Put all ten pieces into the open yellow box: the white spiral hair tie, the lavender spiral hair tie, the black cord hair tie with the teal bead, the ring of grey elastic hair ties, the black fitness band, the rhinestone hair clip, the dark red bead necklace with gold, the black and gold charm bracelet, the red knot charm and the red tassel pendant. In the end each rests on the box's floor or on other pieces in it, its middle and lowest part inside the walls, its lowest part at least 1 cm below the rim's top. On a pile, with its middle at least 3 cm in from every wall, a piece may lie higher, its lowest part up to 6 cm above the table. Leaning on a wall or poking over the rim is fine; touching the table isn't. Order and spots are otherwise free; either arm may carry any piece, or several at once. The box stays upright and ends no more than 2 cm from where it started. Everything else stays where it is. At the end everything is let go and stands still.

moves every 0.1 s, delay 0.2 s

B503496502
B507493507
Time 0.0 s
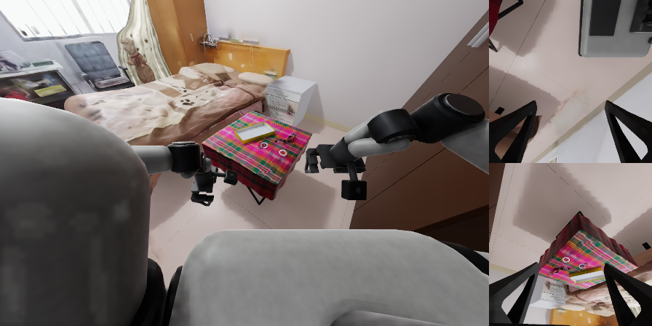C548 R559584318499596528400499499089e620549246 L468618316501600496501496400090e412529267

B510489510
B513486511
B513485512
B514485512
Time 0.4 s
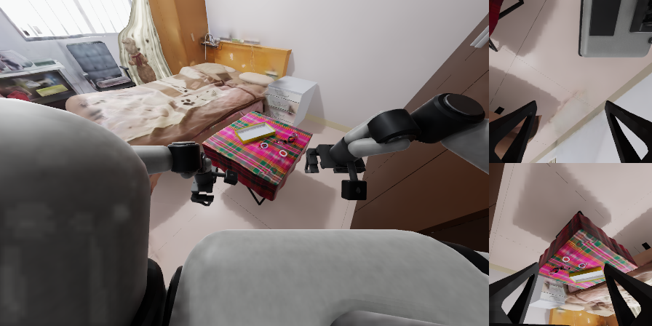C548 R560584319498596528400499499089e620549247 L468618316501600496501496400090e413529267

B513485512
B514485511
B513485511
B514485511
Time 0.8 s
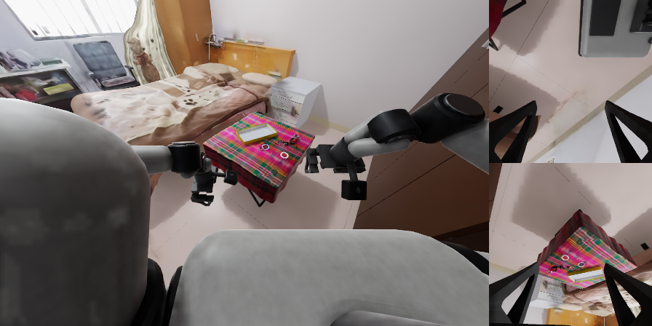C548 R563584318498596528400499497089e624549247 L471617314501600496503496400090e417528264

B514485512
B514485512
B513485512
B513485511
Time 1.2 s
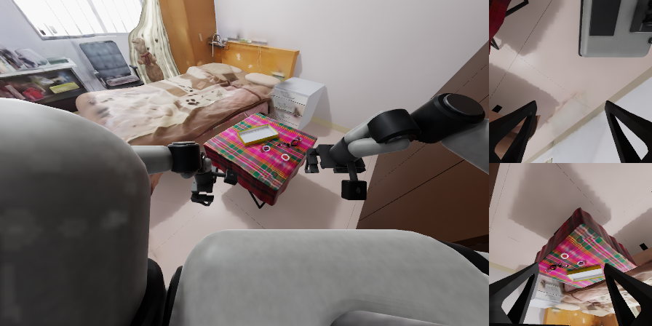C547 R564583317499596528400499499089e624548244 L472616315501600496501496400090e417527266

B513485511
B513485511
B514485512
B514485512
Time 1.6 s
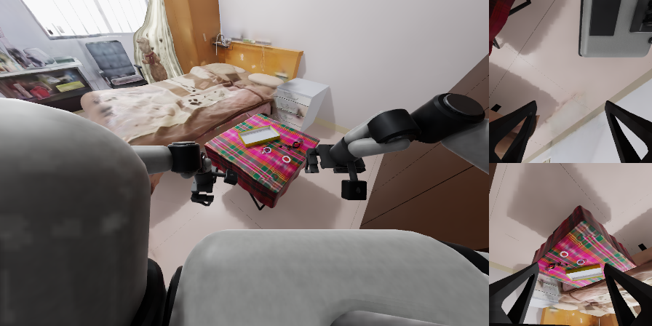C547 R558581323498596528400499497089e620546252 L466614319501600496503496400090e412525269

B514485512
B513485512
B513485511
B513485511
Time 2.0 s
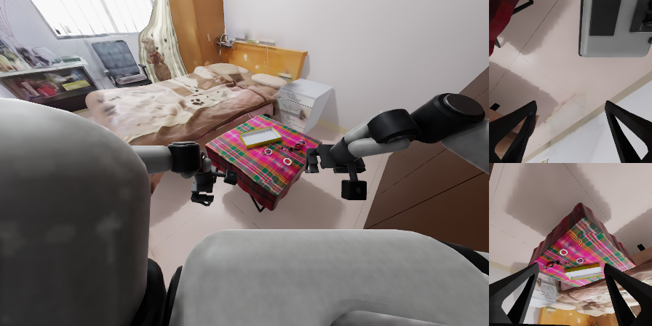C547 R558581322498596528400499498089e619546250 L467614319501600496502496400090e412525269

B513485512
B514485512
B514485512
B514485511
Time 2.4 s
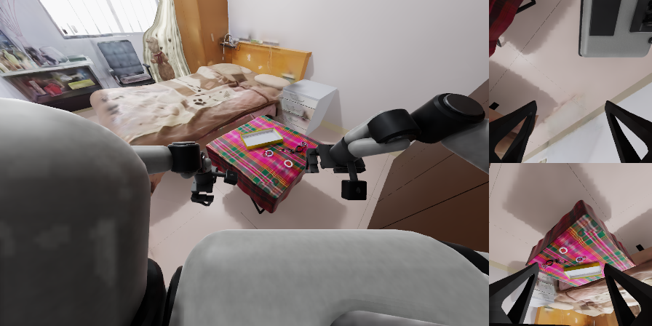C547 R562580323498596528400499497089e624545252 L471614320501600496503496400090e416525269

B513485511
B513485511
B513485512
B513485512
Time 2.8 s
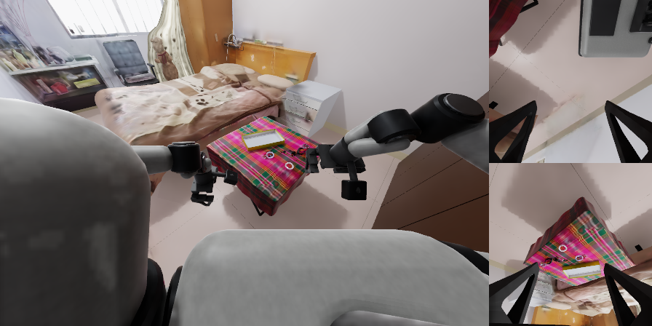C547 R563582319499596528400499499089e623547247 L471616318501600496501496400090e416527268

B513485512
B513485512
B513485512
B513485512
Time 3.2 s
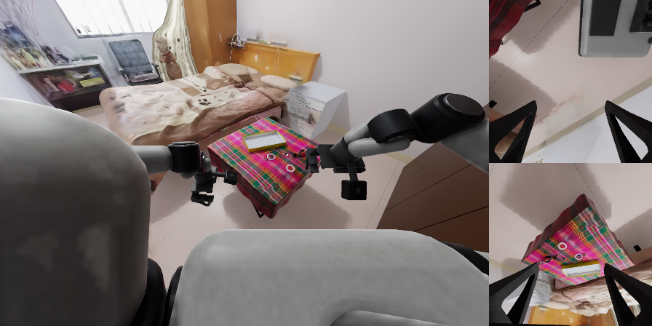C547 R557581322498596528400499498089e619546251 L466614319501600496502496400090e411525269

B514485511
B514485511
B514485511
B513485512
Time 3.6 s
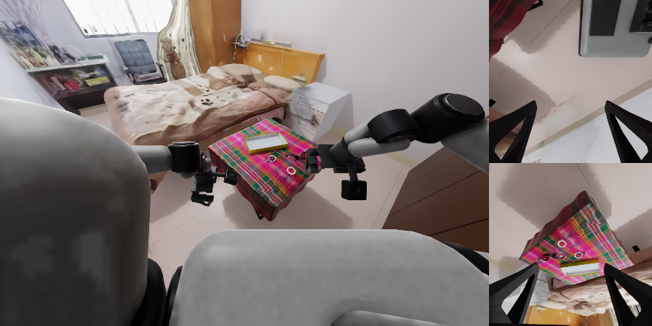C547 R560585320498596528400499497089e621550249 L468618317501600496503496400090e414529266

B513485512
B513485512
B513485512
B513485512
